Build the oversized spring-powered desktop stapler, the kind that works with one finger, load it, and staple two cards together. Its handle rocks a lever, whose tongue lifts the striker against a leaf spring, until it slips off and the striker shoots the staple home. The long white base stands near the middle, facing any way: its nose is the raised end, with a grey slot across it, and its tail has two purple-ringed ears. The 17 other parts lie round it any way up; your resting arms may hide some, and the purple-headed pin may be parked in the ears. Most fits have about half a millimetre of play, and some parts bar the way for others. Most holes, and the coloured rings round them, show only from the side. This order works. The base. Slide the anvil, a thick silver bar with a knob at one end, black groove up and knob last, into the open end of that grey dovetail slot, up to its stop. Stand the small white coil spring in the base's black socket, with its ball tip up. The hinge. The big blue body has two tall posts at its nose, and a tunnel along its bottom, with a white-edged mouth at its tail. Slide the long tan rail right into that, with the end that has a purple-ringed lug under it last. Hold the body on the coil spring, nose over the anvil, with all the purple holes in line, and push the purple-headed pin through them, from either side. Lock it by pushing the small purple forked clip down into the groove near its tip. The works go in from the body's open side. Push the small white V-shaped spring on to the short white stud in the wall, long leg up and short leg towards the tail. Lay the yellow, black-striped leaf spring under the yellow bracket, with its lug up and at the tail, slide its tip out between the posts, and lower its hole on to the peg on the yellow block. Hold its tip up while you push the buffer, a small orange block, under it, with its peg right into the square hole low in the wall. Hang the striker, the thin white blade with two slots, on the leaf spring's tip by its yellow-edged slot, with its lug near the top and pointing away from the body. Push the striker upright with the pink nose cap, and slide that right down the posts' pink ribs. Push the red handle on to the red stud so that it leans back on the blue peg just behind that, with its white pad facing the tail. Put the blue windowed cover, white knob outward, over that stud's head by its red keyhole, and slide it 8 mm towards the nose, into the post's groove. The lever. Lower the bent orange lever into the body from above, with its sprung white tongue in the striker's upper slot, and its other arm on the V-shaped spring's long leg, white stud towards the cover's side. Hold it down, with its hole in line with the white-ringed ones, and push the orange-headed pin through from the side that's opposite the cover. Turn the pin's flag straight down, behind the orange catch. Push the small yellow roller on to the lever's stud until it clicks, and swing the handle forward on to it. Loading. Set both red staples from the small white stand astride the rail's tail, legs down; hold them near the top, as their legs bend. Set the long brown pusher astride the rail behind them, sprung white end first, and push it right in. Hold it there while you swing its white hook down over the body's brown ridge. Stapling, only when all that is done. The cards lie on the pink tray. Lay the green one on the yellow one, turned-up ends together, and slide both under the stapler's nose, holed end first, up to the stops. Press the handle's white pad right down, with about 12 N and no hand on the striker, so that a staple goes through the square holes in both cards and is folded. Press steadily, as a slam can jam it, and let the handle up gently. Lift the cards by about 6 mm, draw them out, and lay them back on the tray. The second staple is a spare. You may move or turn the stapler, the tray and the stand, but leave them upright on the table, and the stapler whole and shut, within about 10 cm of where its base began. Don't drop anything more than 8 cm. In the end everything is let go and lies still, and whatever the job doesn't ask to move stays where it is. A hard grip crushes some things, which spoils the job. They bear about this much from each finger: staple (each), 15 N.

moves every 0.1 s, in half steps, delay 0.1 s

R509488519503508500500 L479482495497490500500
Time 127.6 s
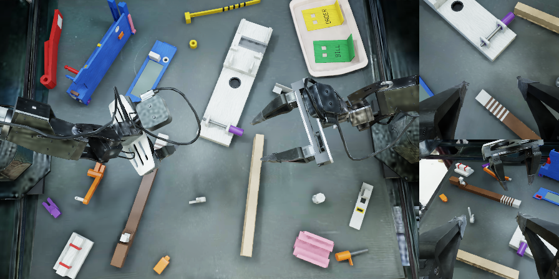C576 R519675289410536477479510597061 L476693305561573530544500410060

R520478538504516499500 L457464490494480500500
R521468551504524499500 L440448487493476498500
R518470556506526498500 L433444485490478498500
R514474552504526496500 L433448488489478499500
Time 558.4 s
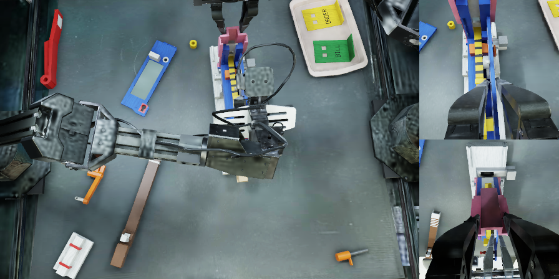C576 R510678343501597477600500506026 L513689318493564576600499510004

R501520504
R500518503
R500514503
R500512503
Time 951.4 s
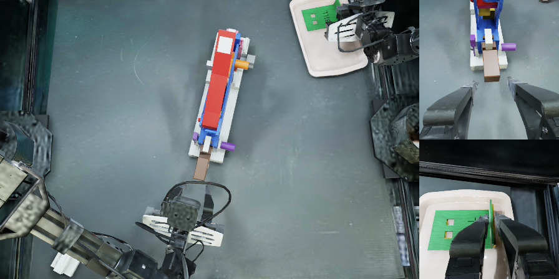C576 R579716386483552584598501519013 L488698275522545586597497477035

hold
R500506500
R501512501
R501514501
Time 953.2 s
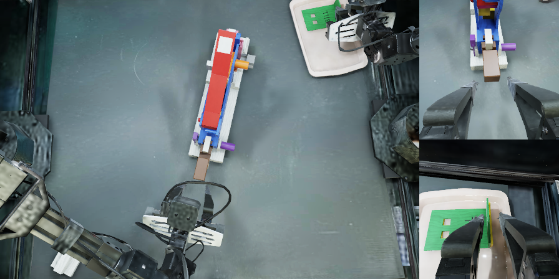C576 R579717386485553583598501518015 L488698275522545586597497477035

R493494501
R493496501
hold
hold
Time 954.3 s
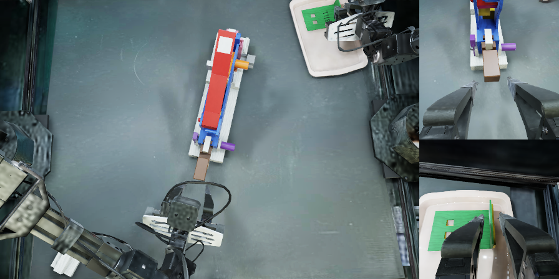C576 R578716386484552584598501518006 L488698275522545586597497477035

R500500500500500500495
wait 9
R501498501
R501498501
R504498502
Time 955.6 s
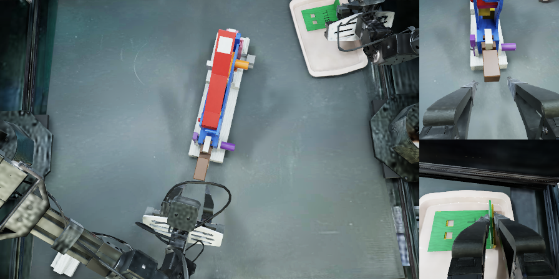C576 R578716386484552584598501519001 L488698275522545586597497477035

R504498504
R503500503
R503500503
R504500504
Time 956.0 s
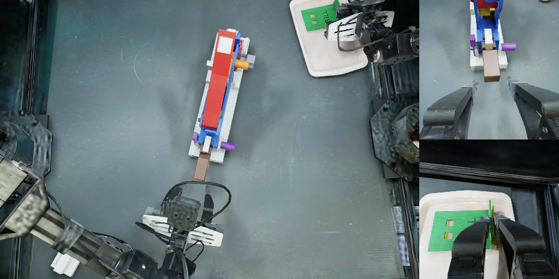C576 R578716386483552584598501519001 L488698275522545586597497477035

R504500502
R504500502
hold
hold
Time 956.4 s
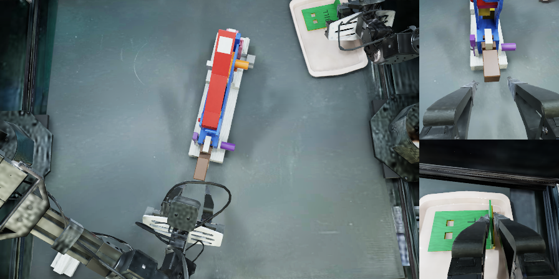C576 R579716387483552584598501519002 L488698275522545586597497477035

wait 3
R499502499500500500514
R499502499500500500514
R500502500500500500511
hold
R501508499
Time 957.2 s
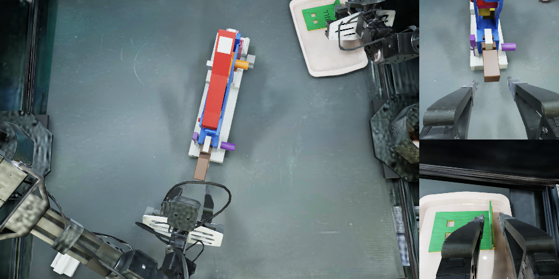C576 R579715387483552584598501519014 L488698275522545586597497477035

R503512500
R501514499
R503516500
R504518499
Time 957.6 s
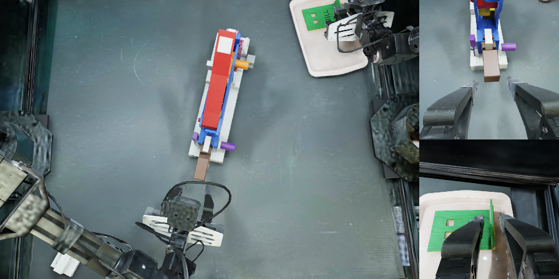C576 R579717387483552584598501519014 L488698275522545586597497477035

R504516499
R504508499
R506504498
R504504499
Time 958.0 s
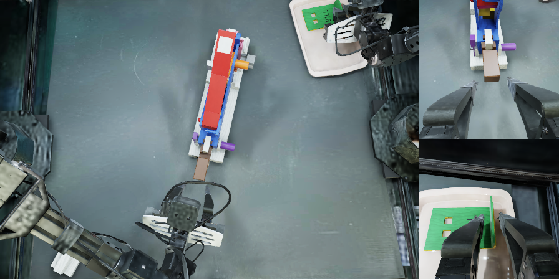C576 R579719387483552584598501519014 L488698275522545586597497477035

R504504499
hold
R503502497
R503504497
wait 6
R501500499500500500486
R500500500500500500486
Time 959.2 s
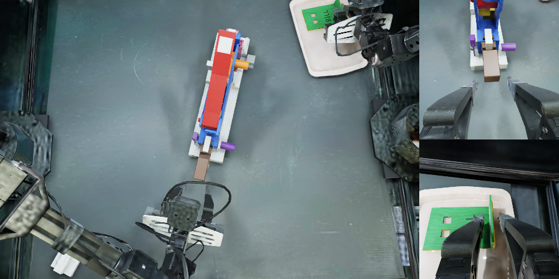C576 R579719387483552584598501519006 L488698275522545586597497477035

R501500499500500500495
hold
hold
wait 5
R500484500 L497492500491492505465
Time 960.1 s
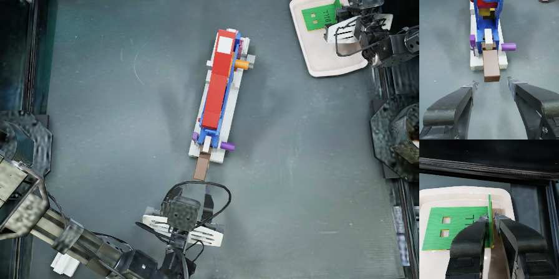C576 R579719387483552584598501519004 L488698275522545586597497477035

R500466500 L497484500484484509465
R496440501500496500497 L498470510477478510479
R491422502501492501497 L501460526471472510500
R494438502501494501497 L504464526476478506500
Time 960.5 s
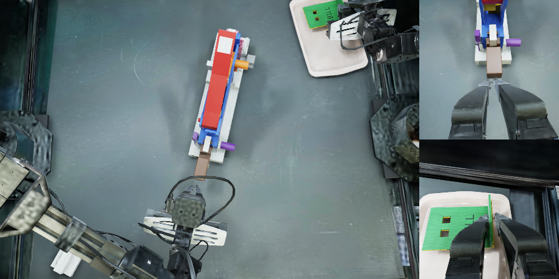C576 R579711386481553583598500522004 L487695274510556582599502486000

R471448510500482503497 L507454534473478503500
R445450517500468503497 L506448537469476504500
R426454523503460503497 L508438551462472502500
R421464522504460502497 L512434562460472501500
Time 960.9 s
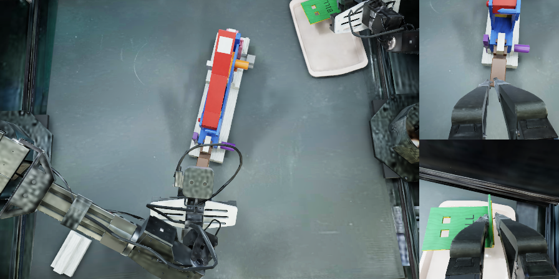C576 R572705387469554578593502536004 L488689279496569572600506499000

R416474524506462500497 L513432566460474498500
R419482524504464499497 L512432564459476496500
R444486521503474500497 L509448543471486494500
R445488519503476500497 L510450545472486493500
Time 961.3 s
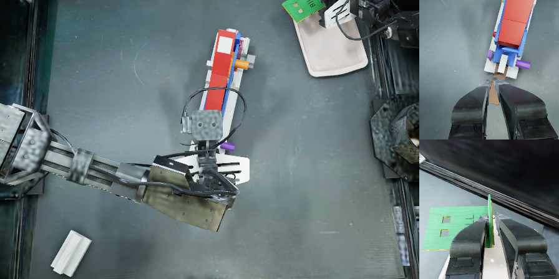C576 R560702388453553570584502555004 L489680290487583554599508512000

R438488520504472502497 L510444547468486491500
R445488519504478502497 L509448540474488491500
R439488519506476500497 L511446554471486488500
R431490519504472502497 L512444556467488487500
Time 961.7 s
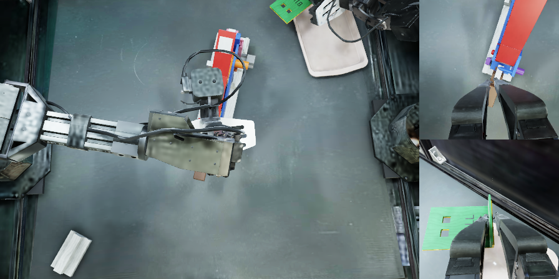C576 R552703390444554563576502566004 L491674296486591540598508517000

R437490516504476502497 L510448547472490487500
R431490516504472502497 L511444554473488484500
R420492515504468502497 L513442553470490481500
R428490513505472503497 L513448547476492482500
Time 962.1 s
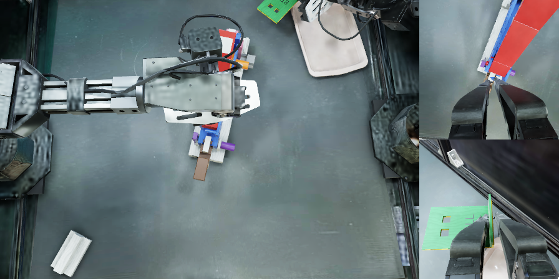C576 R542704392435554553564502577004 L493667304490597522597505522000

R422492508505468503497 L514446557476490479500
R412492506504464504497 L515442556472492477500
R425490506504470504497 L513448547476494479500
R424494496505468503497 L512452556477492477500
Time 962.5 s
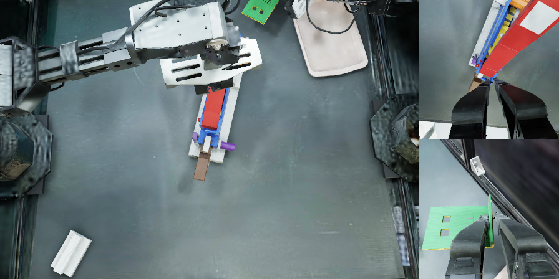C576 R531705392426553541549502587004 L495660314499600507596499527000

R417496491505462503497 L517450555475494472500
R431494492504470504497 L516458545480496478500
R443494481504474504497 L514462549482496476500
R452494473504478504497 L517466543482496473500
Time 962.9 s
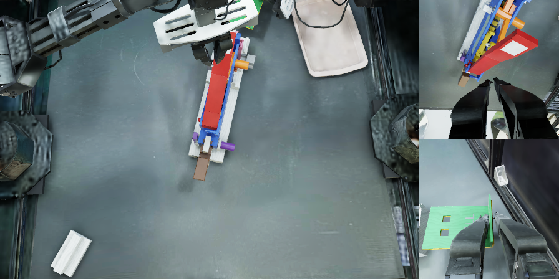C576 R522708390420553527533502594004 L497653322512599495595490530000

R455496470503478503497 L520472544483496475500
R465492475503486503497 L517474543486496475500
R476490482504494504497 L516478534489498475500
R480490486504498504497 L517482525490500477500
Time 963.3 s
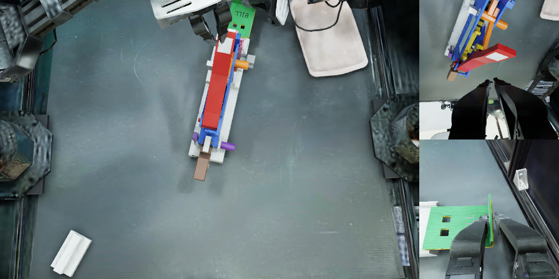C576 R517709385418553520525502597004 L500650328526596487592480533000

R484492485 L510484520491500481500
R487492485 L506478516493498483500
R488492487 L504480513494498487500
R487490488 L504482510495498483500
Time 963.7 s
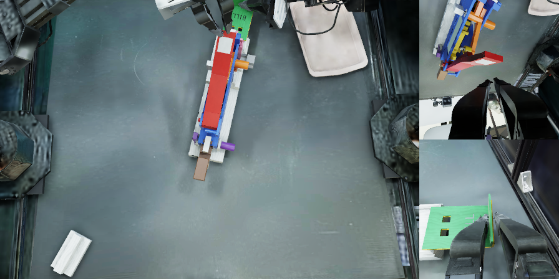C576 R516709383417552520525503597004 L502649331533593483590474535000

R491490492 L508488512494500478500
R492490497 L511490512494500476500
R492488497 L506488510495498483500
R492488497 L501488504496498490500
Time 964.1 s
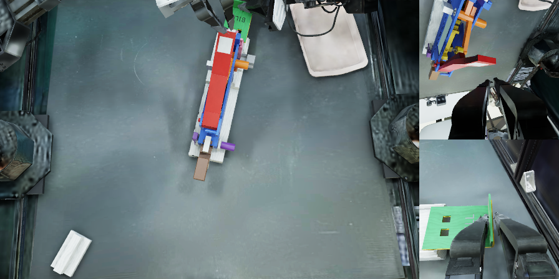C576 R516710382417552520525502597004 L504650333542589481587467536000

R493490498 L499486501499498493500
R496490498 L499486499
R497488503 L499486499
R497490503 L497486500
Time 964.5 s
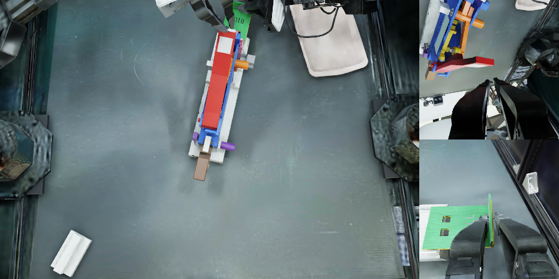C576 R515709382417552520524502597004 L504650333543588480587465536000

R500494503 L499490501
R499496501 L500494503
hold
hold
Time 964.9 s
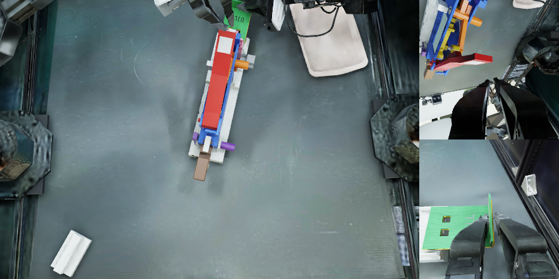C576 R515709382417552520524501597004 L504648333545587480586464536000

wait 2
R499500493
R495504483499500499497
R494506473
R495508470
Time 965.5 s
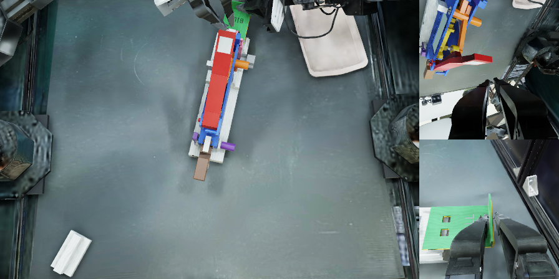C576 R514709380417552520524501597004 L504648333545587480586464536000

R496506471
R497506473
R500504482
R500504482
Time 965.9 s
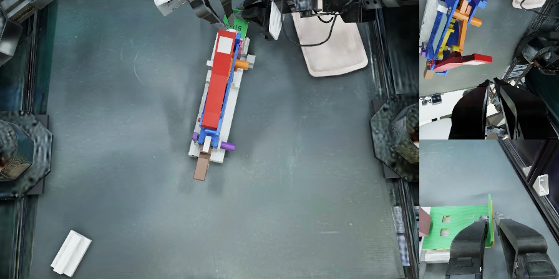C576 R513709375417552520524501597004 L504648333545587480586464536000

R499506484
R500504482
R498504480
R498504483
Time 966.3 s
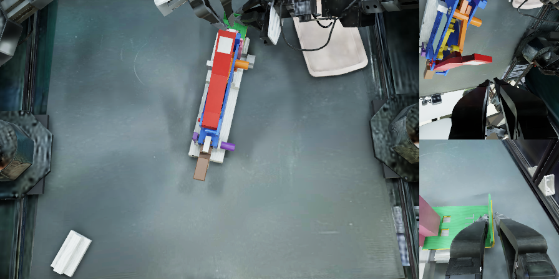C576 R513709373417552520524501597004 L504648333545587480586464536000

R500506482
R499504487
R502506490
R502506496
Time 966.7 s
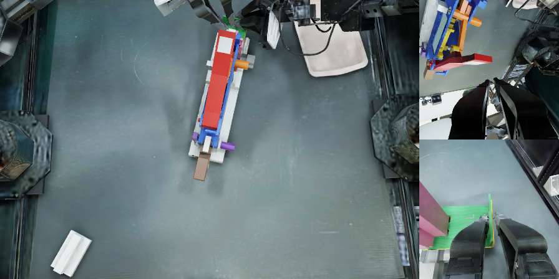C576 R512709371417552520524502597004 L504648333545587480586464536000

R503508497
R503506497
R504508496
R501504499
hold
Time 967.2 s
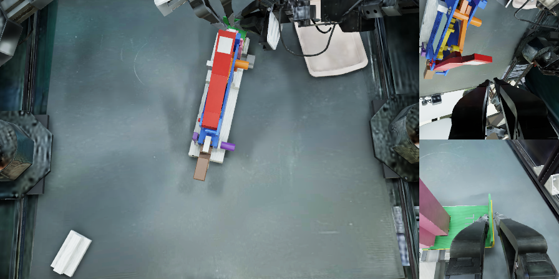C576 R512709370417552520524502597004 L504648333545587480586464536000

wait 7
R503504500499498499497
R504508502
R504508504
R503510503
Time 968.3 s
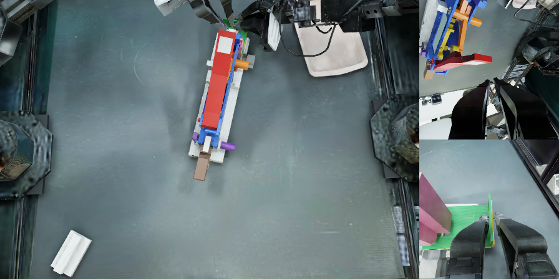C576 R512709370417552519523501597004 L504648333545587480586464536000

R502512506
R502514506
R502512506
R504510504
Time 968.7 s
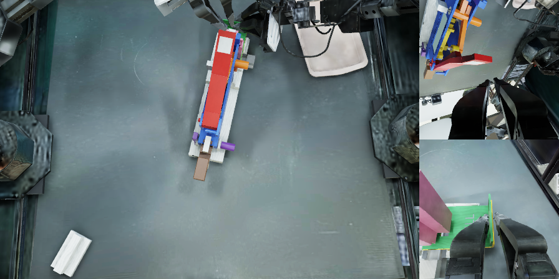C576 R512711370417552518523502597004 L504648333545587480586464536000

R504506504
R502506506
R504506504
R504506504
R504506504
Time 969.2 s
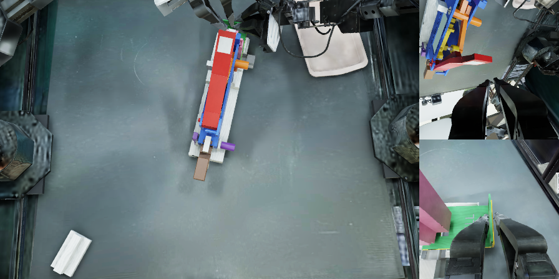C576 R512711370417552518523502597004 L504648333545587480586464536000

R502504506
R504506504
R503506503
R502504506
R504504504
R503504503
R503504503
R501504504
R503504503
R503504503
R503504503
R503504503
R503504503
R503504503
R503504503
R501504504497502500514
R501504504497502500507
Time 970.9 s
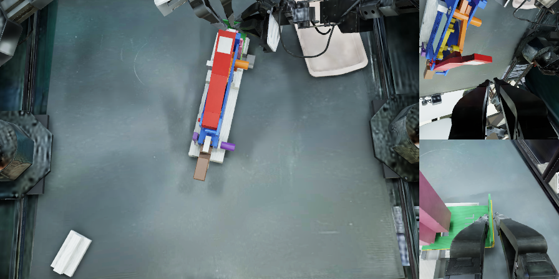C576 R512711370417552518523502597006 L504648333545587480586464536000

R503500503
R499492499
R499492499
R500492500
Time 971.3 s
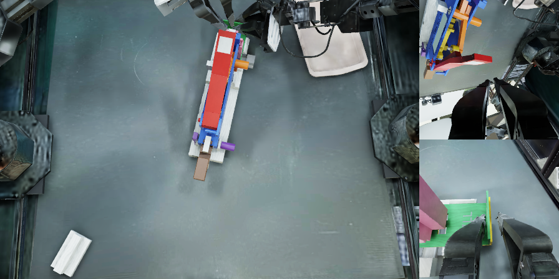C576 R513712370417553518524503597011 L504648333545587480586464536000

R498492494
R494492484
R494490481
R494490478
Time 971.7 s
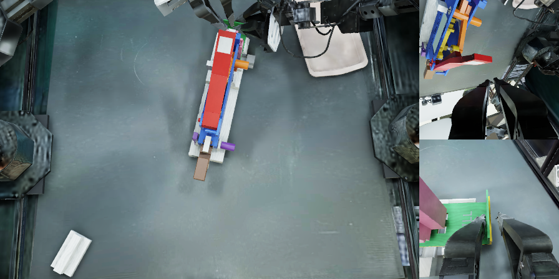C576 R513713370418553519525504597011 L504648333545587480586464536000

R491488478
R488488481
R490486482
R493486480503496503500
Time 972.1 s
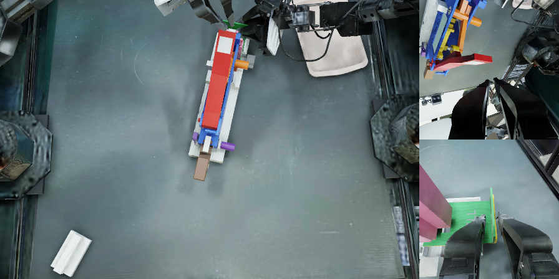C576 R513713368418553519525504597011 L504648333545587480586464536000

R493486483
R491484484503496503500
R492486485
R492484488503496503500
